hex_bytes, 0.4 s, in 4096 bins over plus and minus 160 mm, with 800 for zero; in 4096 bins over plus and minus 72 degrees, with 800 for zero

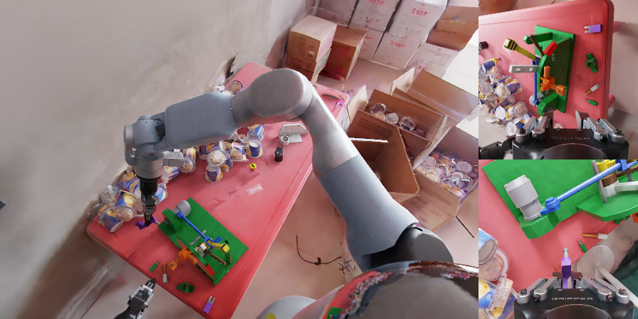R -279 772 344, -19 90 -38, 36 -30 -88, 14. L -210 692 144, 6 73 68, -48 62 -63, 35. Camera 906, 0 80 60, 100 0 0

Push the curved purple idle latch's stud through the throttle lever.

BB6B1D55B70B726A24FFF8BE50988A85D741B5EA70
